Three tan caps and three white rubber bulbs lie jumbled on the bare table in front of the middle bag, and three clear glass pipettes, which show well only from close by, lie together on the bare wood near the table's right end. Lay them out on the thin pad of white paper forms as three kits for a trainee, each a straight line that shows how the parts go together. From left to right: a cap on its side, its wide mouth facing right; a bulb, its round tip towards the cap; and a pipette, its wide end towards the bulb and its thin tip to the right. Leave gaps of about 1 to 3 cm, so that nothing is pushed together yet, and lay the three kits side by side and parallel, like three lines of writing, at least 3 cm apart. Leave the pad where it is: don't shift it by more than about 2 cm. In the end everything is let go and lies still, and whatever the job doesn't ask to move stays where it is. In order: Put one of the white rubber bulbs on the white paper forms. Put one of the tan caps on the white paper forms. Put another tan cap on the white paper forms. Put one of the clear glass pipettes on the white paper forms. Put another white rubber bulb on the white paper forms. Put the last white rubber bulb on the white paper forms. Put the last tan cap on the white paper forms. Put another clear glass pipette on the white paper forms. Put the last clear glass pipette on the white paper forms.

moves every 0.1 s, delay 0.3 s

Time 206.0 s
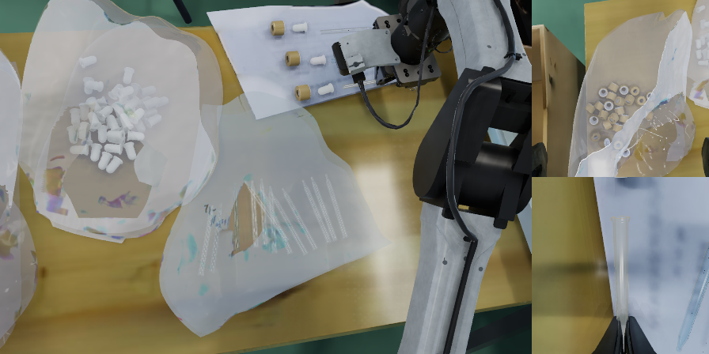C561 R577673383497599516467484593006 L422601311496588548599499511098

R500504498
R500504499
R502492496
R504479493500501500500
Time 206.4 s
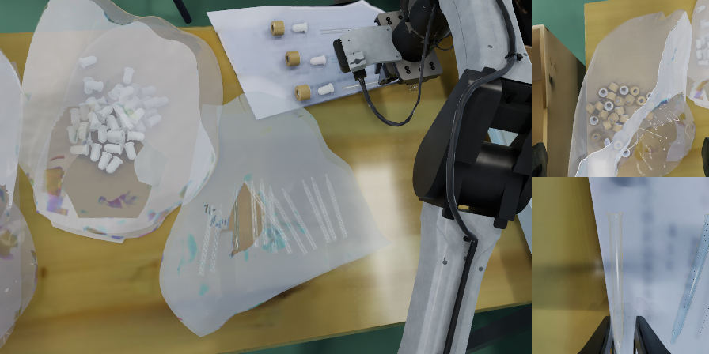C561 R577672383497599516467483593015 L422601311496588548599499511098

R507472495
R510467496502501500500
R508461496503502500500
R507466489502503501500
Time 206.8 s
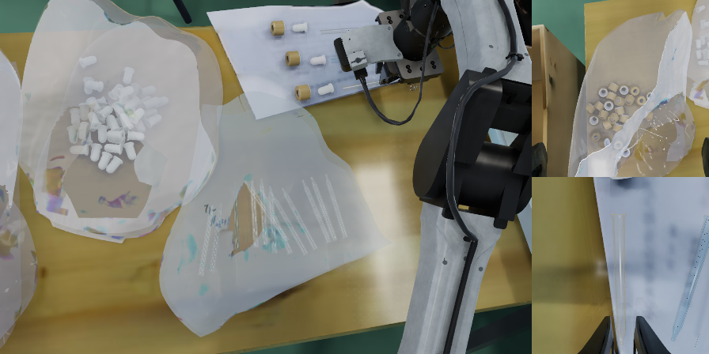C561 R577671382497599515467485593015 L422601311496588548599499511098

R505469485501506502500
R504470484503509503500
R506472477503514503500
R508476472504518504500
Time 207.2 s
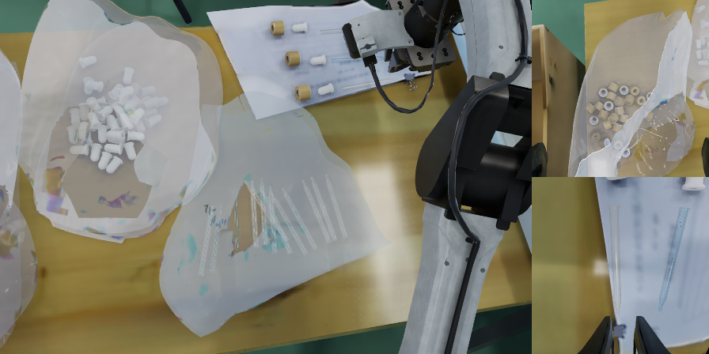C561 R577662382496598517468482593015 L422601311496588548599499511098

R511477466505523504500
R513478463507526504500
R515481456509530504500
R515483451509533505500
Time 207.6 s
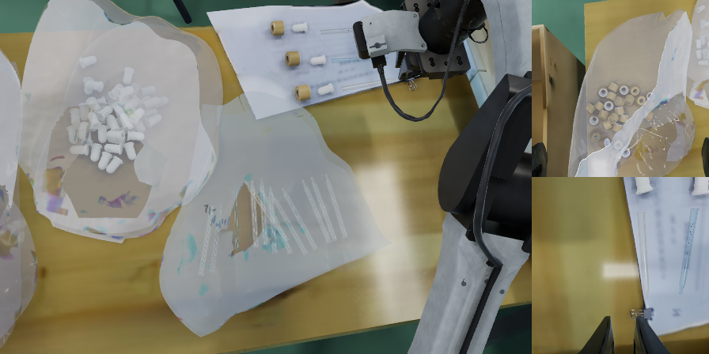C561 R578655372495599517480483596015 L422601311496588548599499511098

R516486448510536506500
R516486450510536507500
R514489455509533506500
R512491461508529506500
